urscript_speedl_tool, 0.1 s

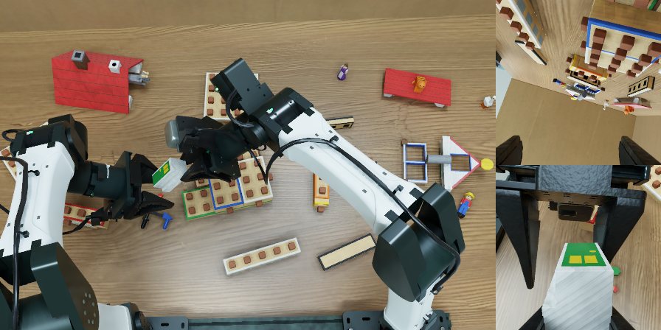R -105 690 239, -77 58 -27, -22 16 96, 30. L -147 733 211, 80 60 1, -20 26 95, 52. Camera 906, 0 94 34, 100 0 0

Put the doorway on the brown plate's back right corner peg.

speedl(in_tool([-0.048, -0.004, 0.025, 0.07, -0.06, 0.19]), a=5) # right
rq_move(255) # right
speedl(in_tool([0.007, -0.007, -0.111, -0.07, 0.11, 0.19]), a=5) # left
rq_move(107) # left
